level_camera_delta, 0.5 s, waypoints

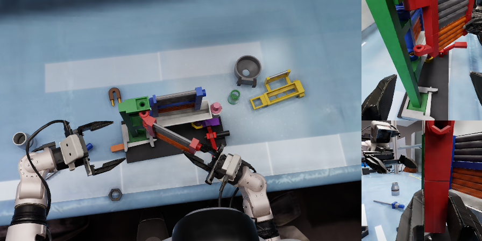R 19 793 162, -86 -27 44, 46 0 89, 19. L -151 780 174, 88 30 36, 36 6 -93, 82. Camera 952, 0 96 28, 100 0 0

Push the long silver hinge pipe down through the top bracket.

R496501514500501501481 L500500500500500500501
